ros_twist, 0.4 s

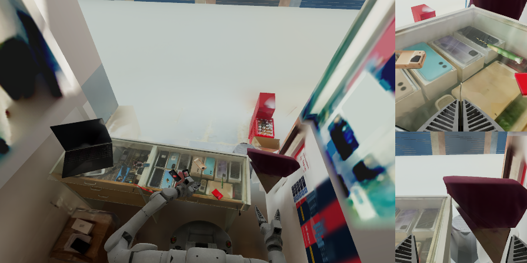R 344 -367 167, 93 -11 -36, -12 -99 0, 119. L 540 43 20, 55 -58 -60, -72 -69 0, 2. Camera -76 35 1283, 67 3 -74, 7 -100 2

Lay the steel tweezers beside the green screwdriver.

right_twist: {linear: {x: 0.000, y: 0.000, z: 0.000}, angular: {x: 0.00, y: 0.00, z: 0.00}}
right_gripper: {position: 0.119}
left_twist: {linear: {x: 0.055, y: 0.001, z: 0.087}, angular: {x: 0.00, y: -0.01, z: 0.00}}
left_gripper: {position: 0.000}
